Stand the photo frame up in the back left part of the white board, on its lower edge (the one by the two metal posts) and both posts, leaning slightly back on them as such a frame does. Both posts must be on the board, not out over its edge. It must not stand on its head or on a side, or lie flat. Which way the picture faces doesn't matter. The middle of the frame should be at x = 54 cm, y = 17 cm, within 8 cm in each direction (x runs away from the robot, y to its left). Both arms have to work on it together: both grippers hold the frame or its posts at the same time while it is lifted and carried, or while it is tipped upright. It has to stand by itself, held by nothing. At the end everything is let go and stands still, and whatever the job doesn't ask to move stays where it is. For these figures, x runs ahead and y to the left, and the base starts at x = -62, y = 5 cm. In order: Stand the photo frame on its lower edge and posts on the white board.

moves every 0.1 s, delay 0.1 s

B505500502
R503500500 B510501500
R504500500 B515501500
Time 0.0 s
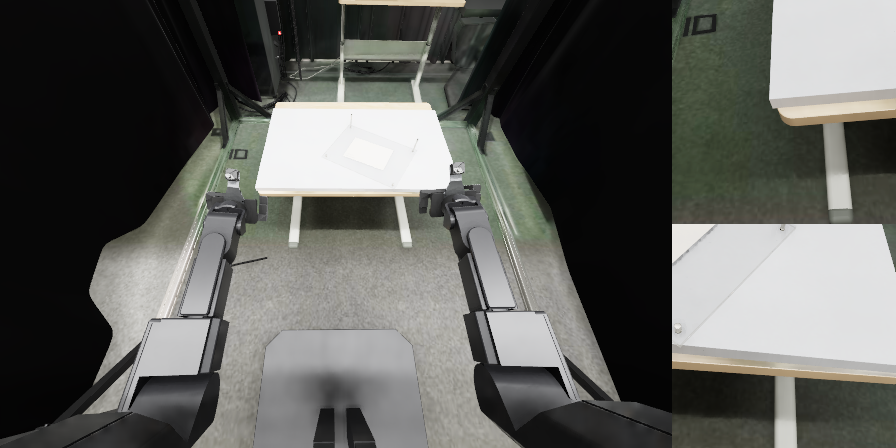C560 R576627351510551585598482499099e581605233 L435631346489555583599517502099e431606230

R503500500 B519501500
R503500500 B520501500
R502500500 B521502501
R502500500 B521502500
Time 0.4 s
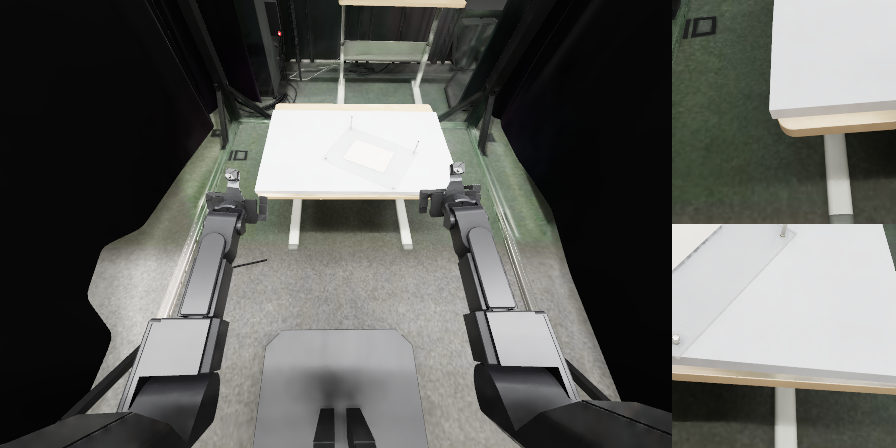C560 R576627351510551585598482499099e581605232 L435631346489555583599517502099e431606229

B521502500
B521502500
B521502500
B520502500
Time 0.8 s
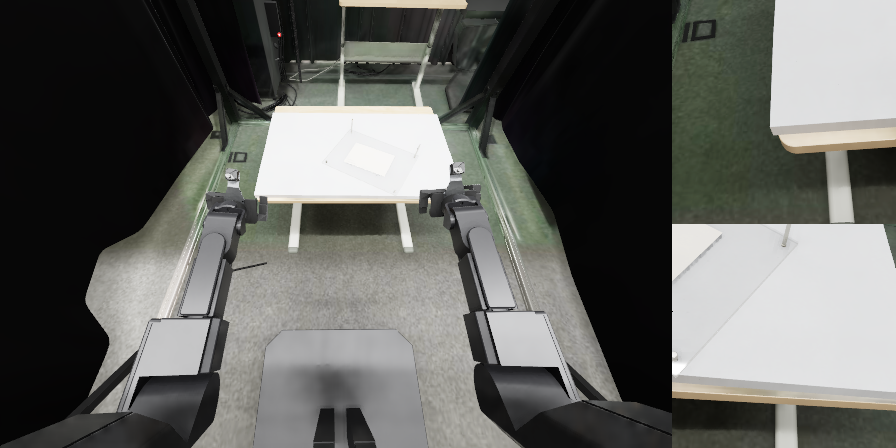C560 R576627351510551585598482499099e581605232 L435631346489555583599517502099e431606229

B520502500
B520502500
B521502500
B521502500
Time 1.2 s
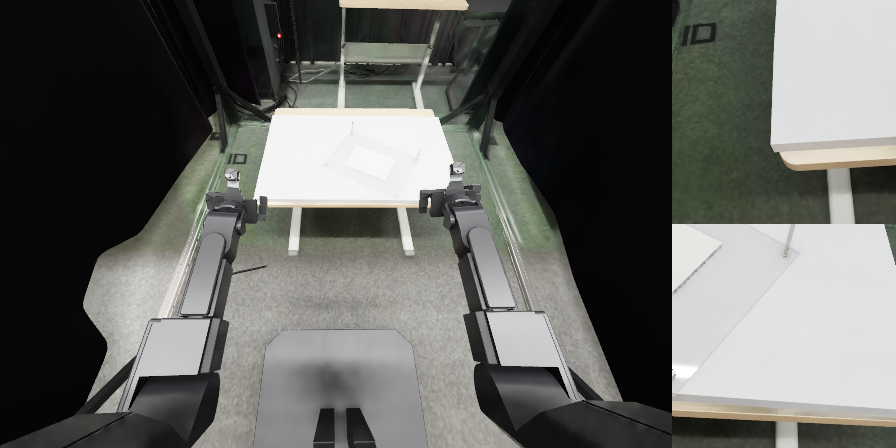C560 R576627351510551585598482499099e581605232 L435631346489555583599517502099e431606229

B521502501
B521502501
B521502500
B521502500
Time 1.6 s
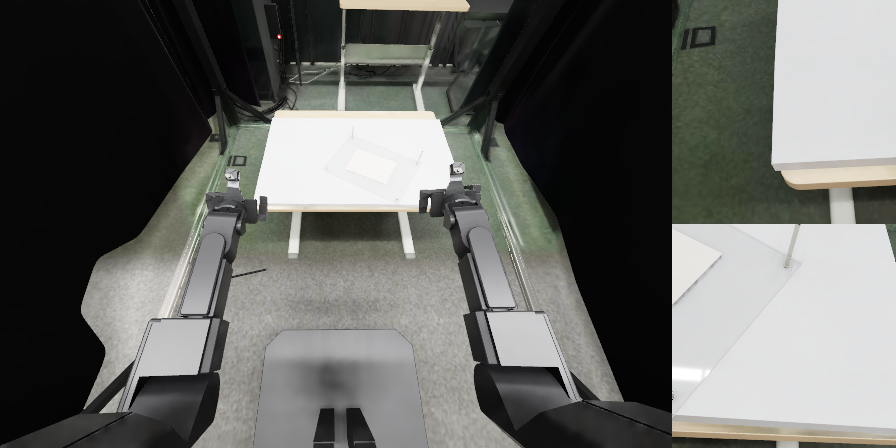C560 R576627351510551585598482499099e581605232 L435631346489555583599517502099e431606229

B521502500
B521502500
B520502500
B520502500
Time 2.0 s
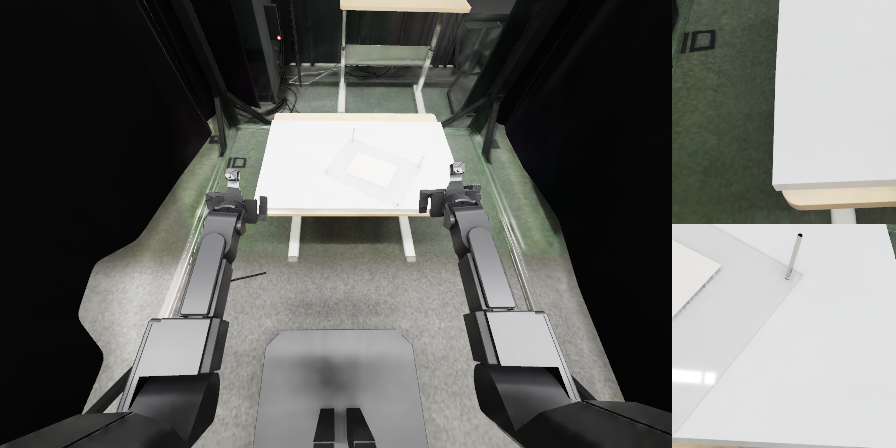C560 R576627351510551585598482499099e581605232 L435631346489555583599517502099e431606229

B520502500
B521502500
B521502500
B521502500
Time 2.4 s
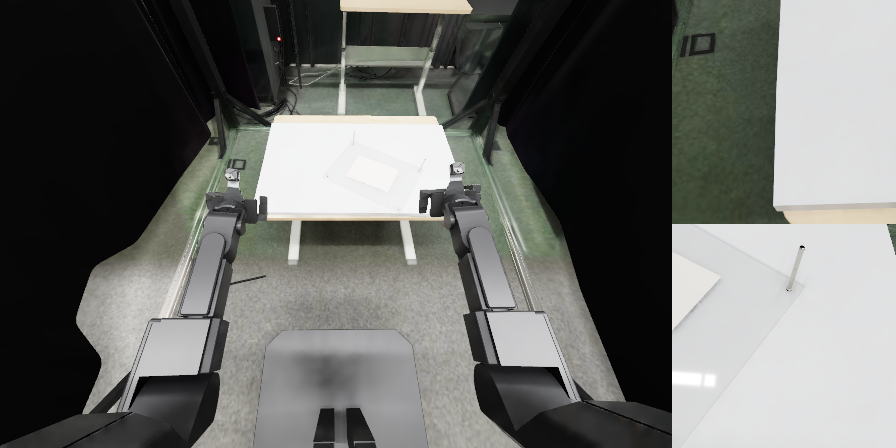C560 R576627351510551585598482499099e581605232 L435631346489555583599517502099e431606229

B521502500
B521502500
B521502500
B521502500
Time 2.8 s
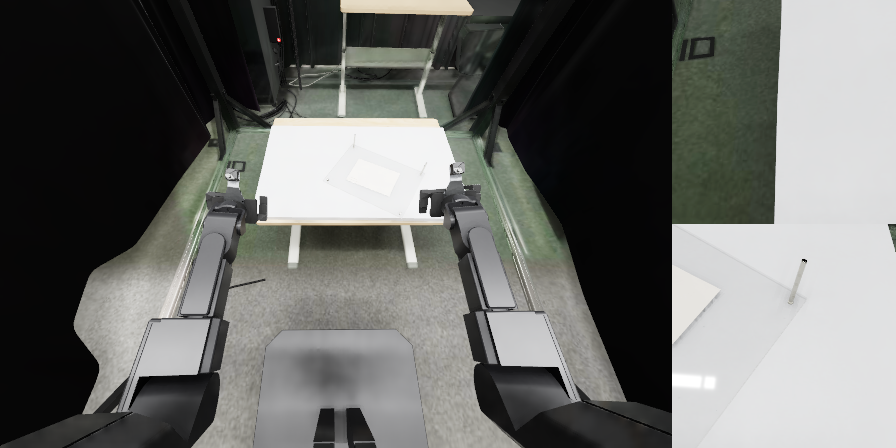C560 R576627351510551585598482499099e581605232 L435631346489555583599517502099e431606229

B520502500
B520502500
B520502500
B521502500
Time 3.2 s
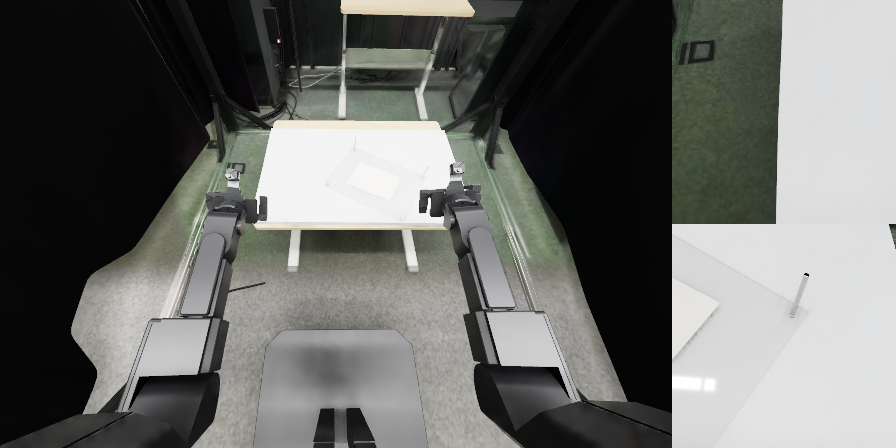C560 R576627351510551585598482499099e581605232 L435631346489555583599517502099e431606229

B521502500
B521502500
B521502500
B521502500
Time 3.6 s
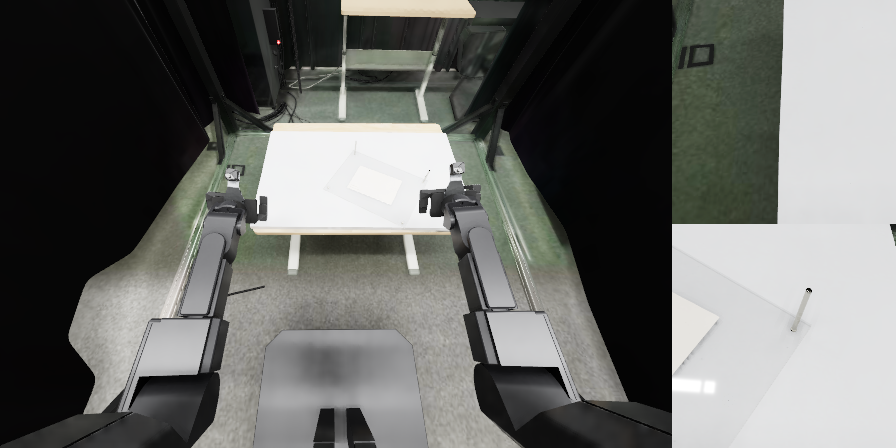C560 R576627351510551585598482499099e581605232 L435631346489555583599517502099e431606229

B520502500
B520502500
B520502500
B521502500
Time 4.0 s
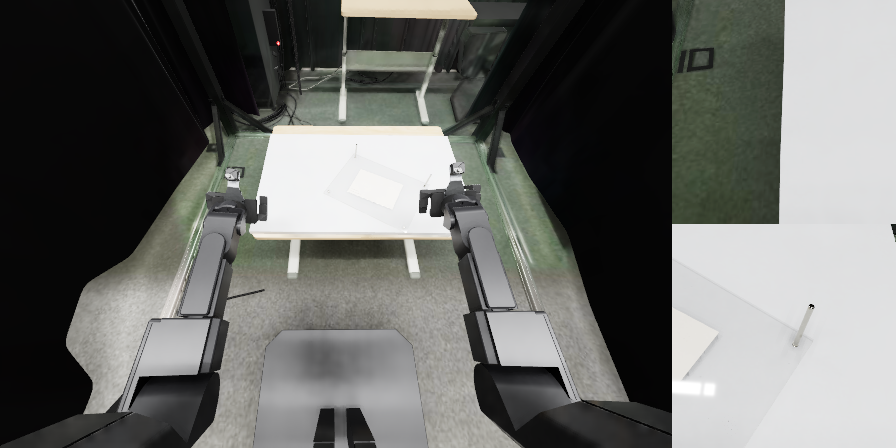C560 R576627351510551585598482499099e581605232 L435631346489555583599517502099e431606229

B521502500
B521502500
B521502500
B521502500
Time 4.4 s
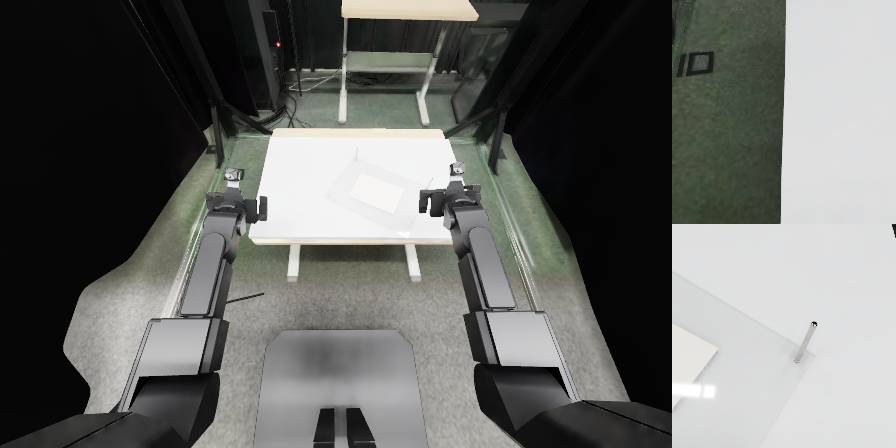C560 R576627351510551585598482499099e581605232 L435631346489555583599517502099e431606229

B521502500
B521502500
B521502500
B521502500
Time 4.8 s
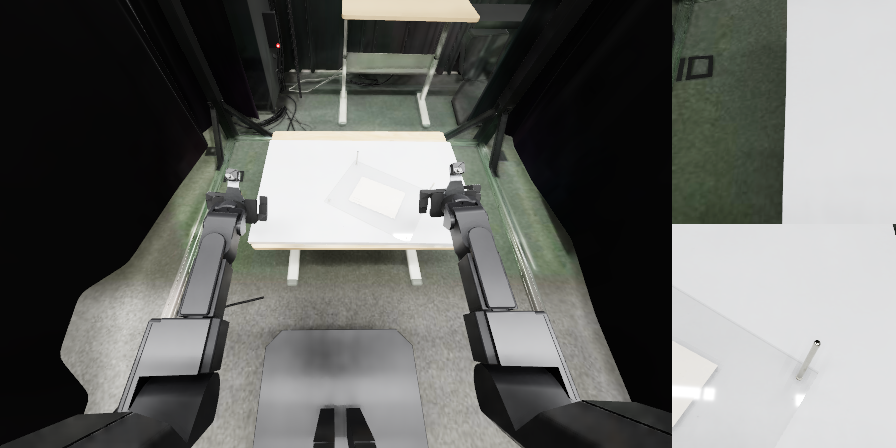C560 R576627351510551585598482499099e581605232 L435631346489555583599517502099e431606229

B520502500
B520502500
B520502500
B521502500
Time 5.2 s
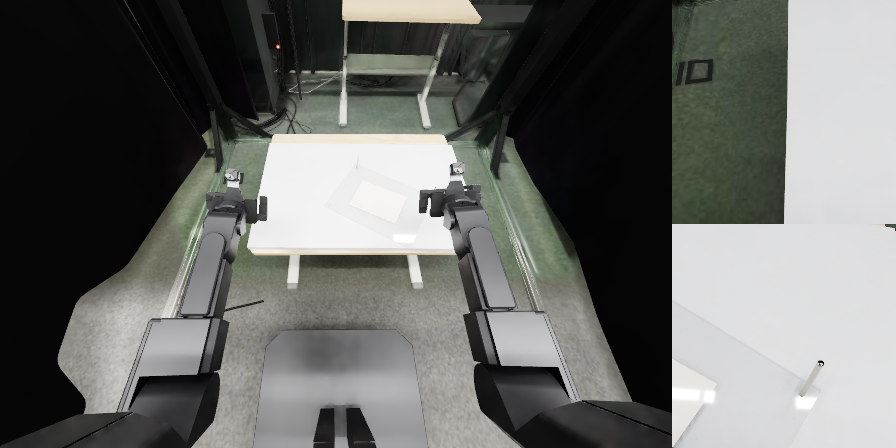C560 R576627351510551585598482499099e581605232 L435631346489555583599517502099e431606229

B521502500
B521502500
B521502500
B521502500
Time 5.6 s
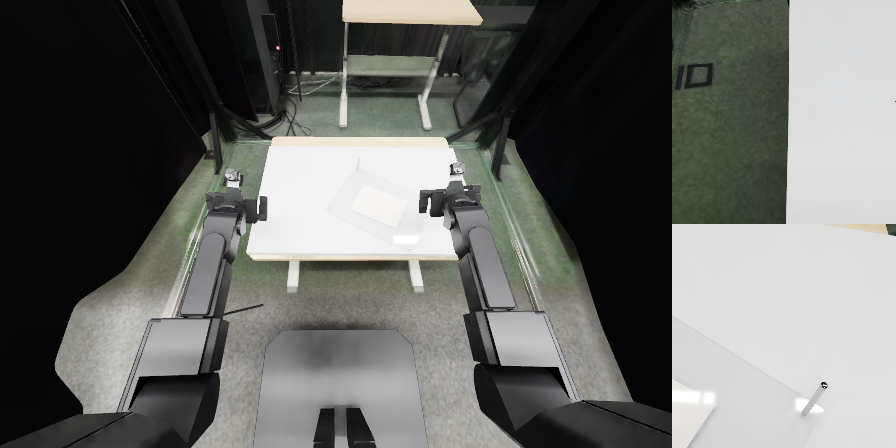C560 R576627351510551585598482499099e581605232 L435631346489555583599517502099e431606229

B521502500
B521502500
B521502500
B521502500
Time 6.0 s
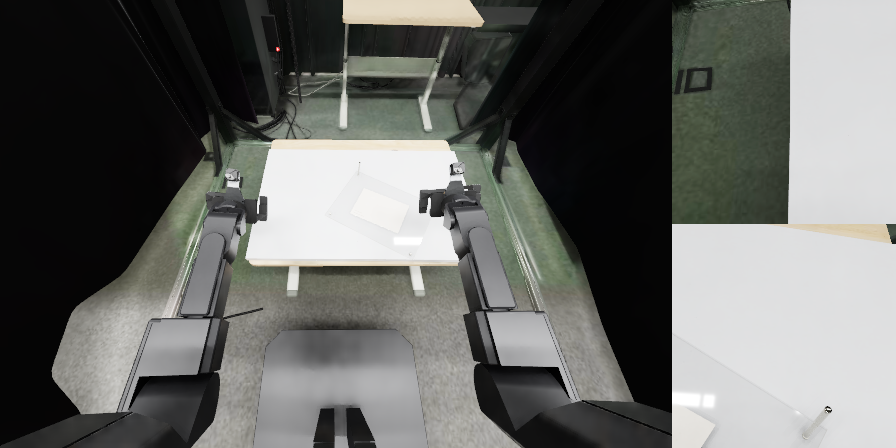C560 R576627351510551585598482499099e581605232 L435631346489555583599517502099e431606229

B520502500
B520502500
B520502500
B520502500
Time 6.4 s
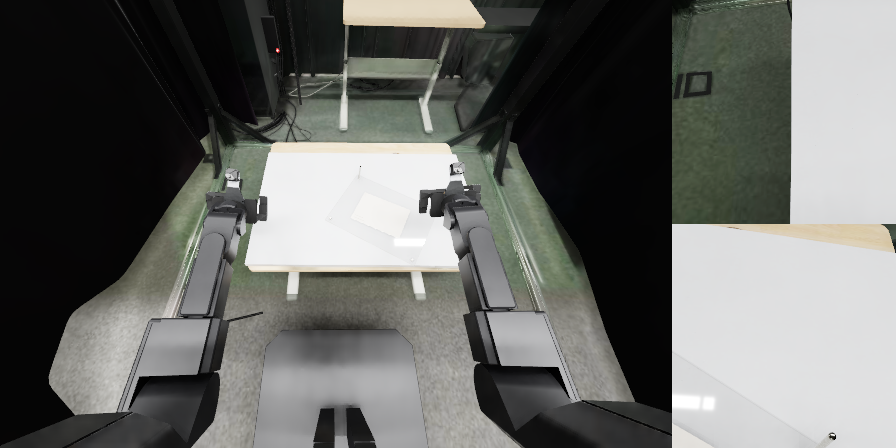C560 R576627351510551585598482499099e581605232 L435631346489555583599517502099e431606229

B521502500
B521502500
B521502500
B521502500
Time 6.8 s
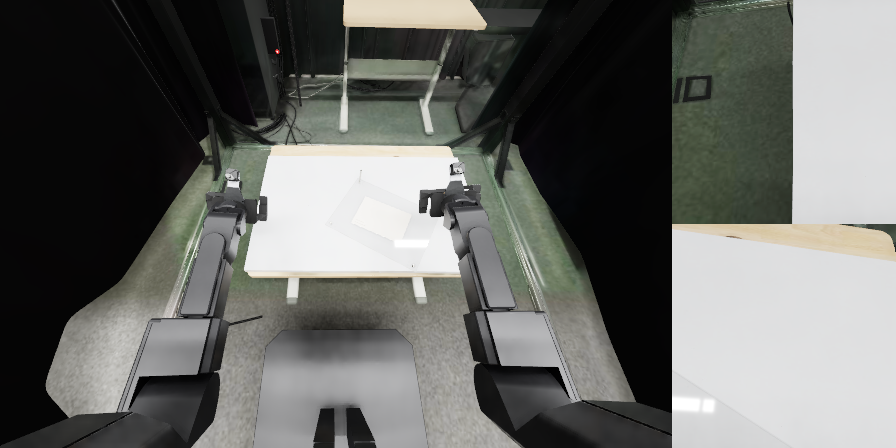C560 R576627351510551585598482499099e581605232 L435631346489555583599517502099e431606229

B521502500
B521502500
B521502500
B521502500
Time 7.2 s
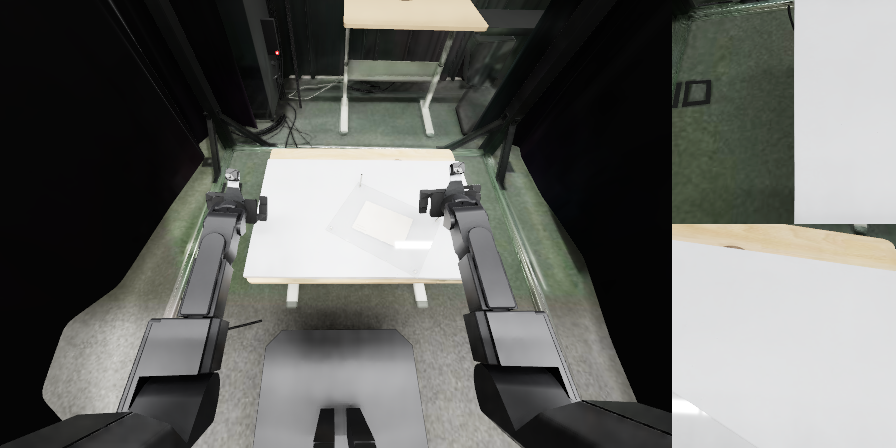C560 R576627351510551585598482499099e581605232 L435631346489555583599517502099e431606229

B521502500
B521502500
B520502500
B520502500
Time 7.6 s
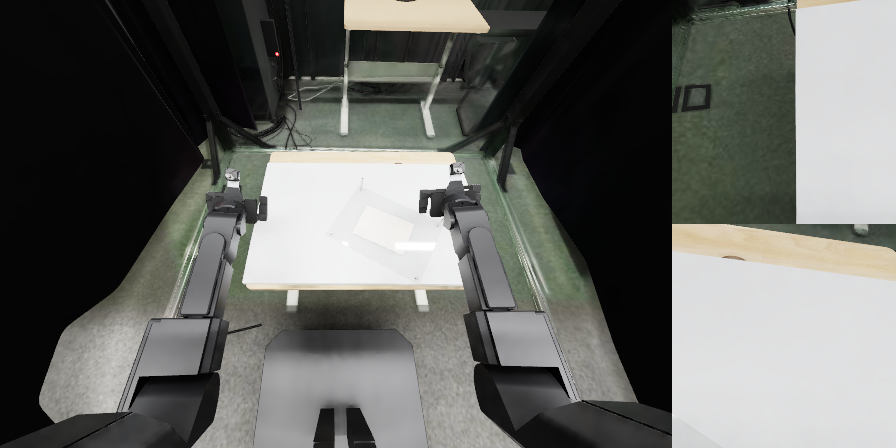C560 R576627351510551585598482499099e581605232 L435631346489555583599517502099e431606229

B520502501
B521502500
B521502500
B521502500
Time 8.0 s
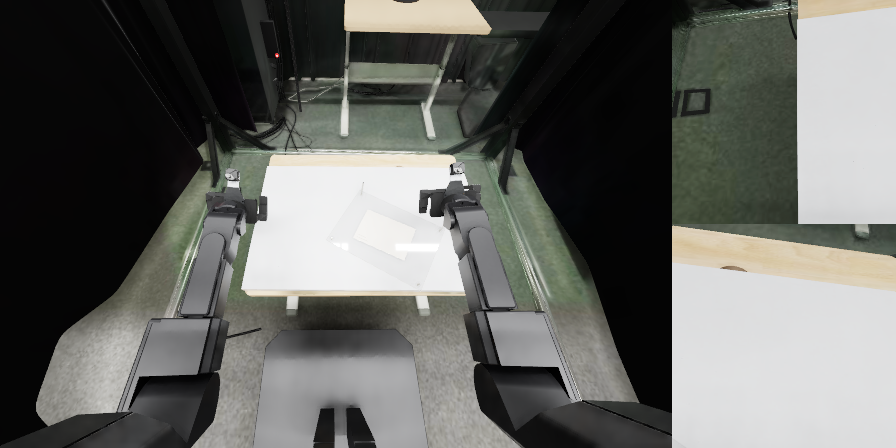C560 R576627351510551585598482499099e581605232 L435631346489555583599517502099e431606229

B521502500
B521502500
B521502500
B521502500
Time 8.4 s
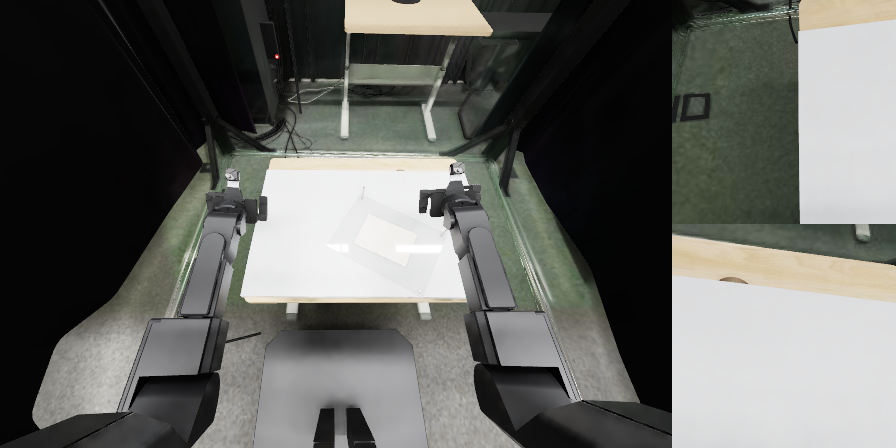C560 R576627351510551585598482499099e581605232 L435631346489555583599517502099e431606229

B516502500
B511502500
B506502500
hold
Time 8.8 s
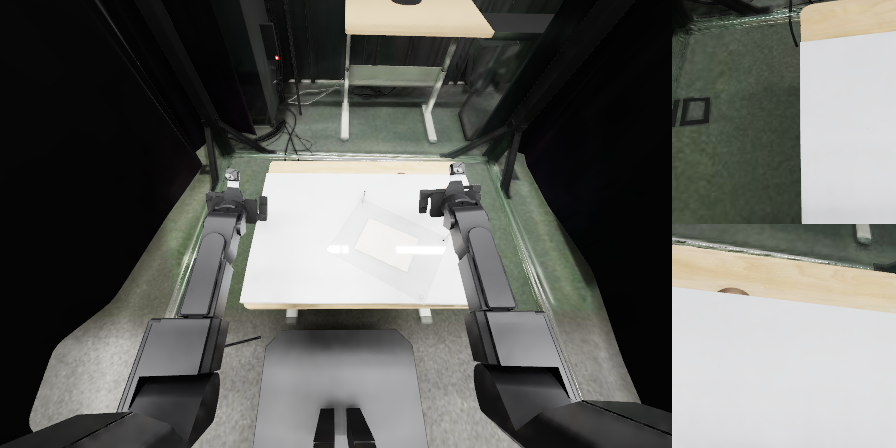C560 R576627351510551585598482499099e581605232 L435631346489555583599517502099e431606229

hold
hold
R502501495499501501500 L514500503500504499500
R505501490498503502500 L528500505500508498500
R507502487498504503491 L539501507499511497492
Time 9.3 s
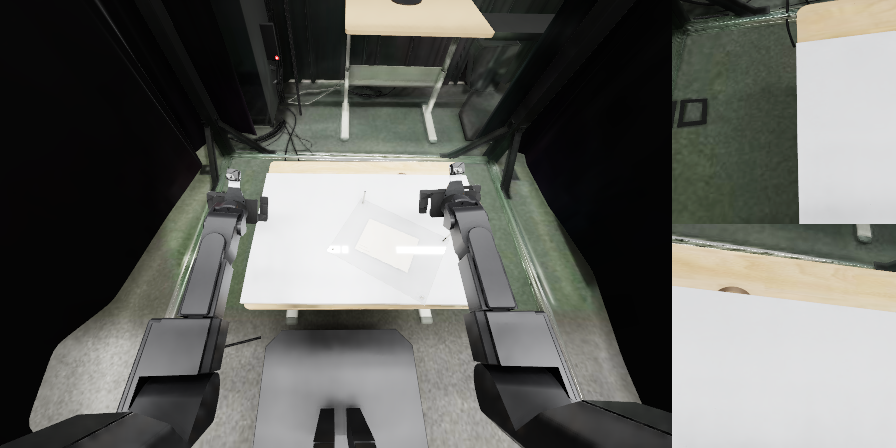C560 R576627350511552585598482498099e581605232 L437631346491555583599517500099e431606230

R508500485498504504491 L544498510500512496492
R506500485498504504495 L543499511500512497495
R503497491500503502500 L528502506499508498500
R502498490499503503495 L529504505499508498494
